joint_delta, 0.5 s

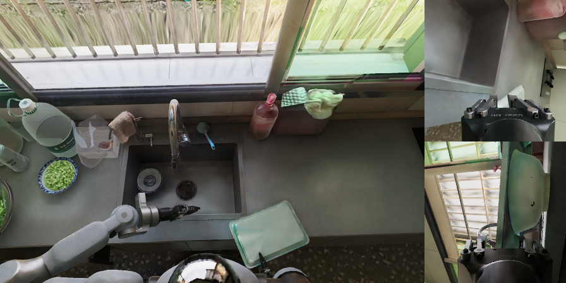R joints -125 69 20 87 93 0 -84, 129 -199 81, 89 31 34, 32 11 -94, 51. L joints 64 -9 7 -131 -145 21 -14, 295 47 151, 23 -81 -54, 18 -51 84, 20. Camera 44 -14 1270, 45 -1 -90, -2 -100 0

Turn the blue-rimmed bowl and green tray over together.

R474523505513521519544551 L500500500500500500500501
